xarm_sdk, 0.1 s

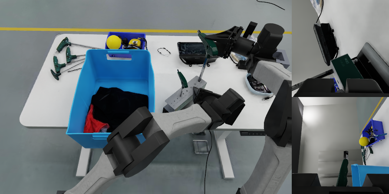R 525 -180 264, 55 83 -1, -5 2 -100, 23. L 429 -160 107, 89 -10 -45, -42 25 -87, 0. Camera -26 38 685, 58 -1 -82, 2 -100 2
right.set_servo_cartesian([525.4, -180.5, 263.6, -90.7, 3.0, -33.5])
right.set_gripper_position(262)
left.set_servo_cartesian([429.0, -160.3, 106.8, -117.4, 10.6, -101.9])
left.set_gripper_position(0)

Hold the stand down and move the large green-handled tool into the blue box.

right.set_servo_cartesian([507.0, -179.3, 373.9, -87.1, -1.4, -32.9])
right.set_gripper_position(0)
left.set_servo_cartesian([421.4, -153.7, 77.6, -122.6, 13.0, -104.0])
